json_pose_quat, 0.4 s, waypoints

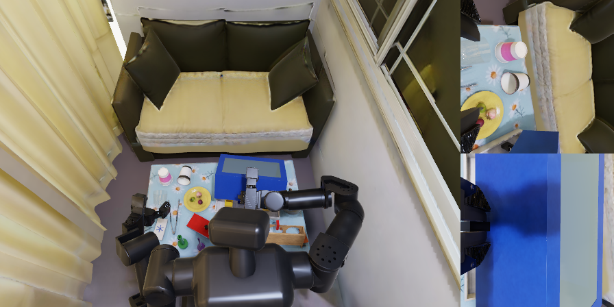R 398 -77 178, 44 -7 -89, -15 -99 0, 13. L 376 338 244, 80 -20 -57, -25 -97 0, 82. Camera -143 45 1392, 54 -3 -84, -5 -100 1
{"right": {"position": [0.398, -0.077, 0.178], "rotation": [0.020, 0.970, -0.075, 0.230], "gripper": 0.013}, "left": {"position": [0.376, 0.338, 0.244], "rotation": [0.058, 0.879, -0.110, 0.460], "gripper": 0.082}}

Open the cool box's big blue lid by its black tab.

{"right": {"position": [0.474, -0.086, 0.236], "rotation": [0.022, 0.963, -0.073, 0.259], "gripper": 0.008}}
